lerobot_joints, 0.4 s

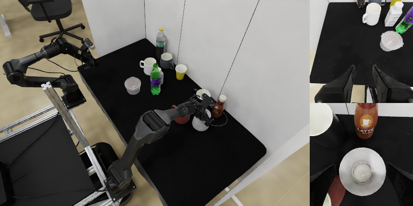R joints 8 123 -91 -2 32 2, 528 -247 90, 51 5 -86, 11 -99 0, 101. L joints 2 35 -35 0 57 0, 176 318 221, 57 3 -82, 6 -100 0, 36. Camera -10 -604 1016, 32 50 -81, 84 -55 -1
{"right_j1.pos": 8.1, "right_j2.pos": 123.2, "right_j3.pos": -91.0, "right_j4.pos": -2.2, "right_j5.pos": 31.5, "right_j6.pos": 2.0, "right_grip.pos": 100, "left_j1.pos": 1.8, "left_j2.pos": 35.3, "left_j3.pos": -35.5, "left_j4.pos": 0.4, "left_j5.pos": 57.2, "left_j6.pos": -0.3, "left_grip.pos": 36}

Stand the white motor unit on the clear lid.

{"right_j1.pos": 7.9, "right_j2.pos": 123.1, "right_j3.pos": -90.7, "right_j4.pos": -2.5, "right_j5.pos": 30.2, "right_j6.pos": 2.4, "right_grip.pos": 100, "left_j1.pos": 1.8, "left_j2.pos": 35.3, "left_j3.pos": -35.5, "left_j4.pos": 0.4, "left_j5.pos": 57.2, "left_j6.pos": -0.3, "left_grip.pos": 36}
